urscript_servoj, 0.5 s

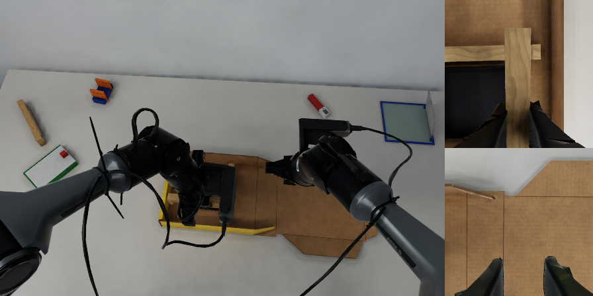R joints 29 90 -60 -13 47 36, 320 -163 133, 33 1 -95, 1 -100 -1, 25. L joints -39 104 -73 -15 53 61, 264 18 100, 0 -26 -97, -100 5 -1, 14. Camera 14 -31 821, 45 3 -89, 6 -100 0
servoj([0.5029, 1.5691, -1.0495, -0.2254, 0.8204, 0.6265]) # right
rq_move(190) # right
servoj([-0.6792, 1.8228, -1.2726, -0.2670, 0.9193, 1.0617]) # left
rq_move(220) # left

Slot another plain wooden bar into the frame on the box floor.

rq_move(188) # right
servoj([-0.6866, 1.8612, -1.2338, -0.2907, 0.8592, 1.0656]) # left
rq_move(255) # left
